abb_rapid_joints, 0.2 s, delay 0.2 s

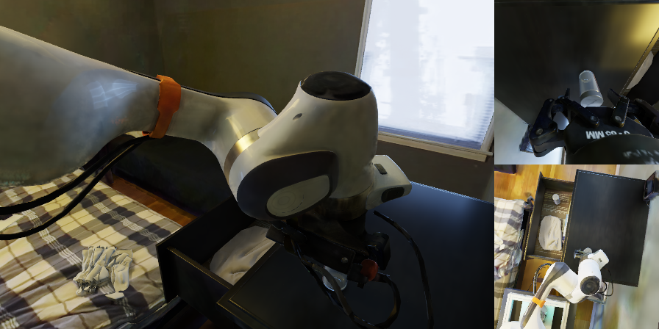R joints 7 -10 -38 -121 6 132 -34, 516 -287 61, 34 0 -94, 2 100 0, 88. Camera 108 -400 438, 71 55 -44, 61 -79 -1
MoveAbsJ [7.0,-10.1,-37.7,-121.5,5.7,131.7,-34.2], vmax, fine, tool0;
g_MoveTo 88.0;

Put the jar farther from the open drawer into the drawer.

MoveAbsJ [6.9,-10.2,-37.5,-121.7,5.1,132.0,-33.9], vmax, fine, tool0;
g_MoveTo 44.3;
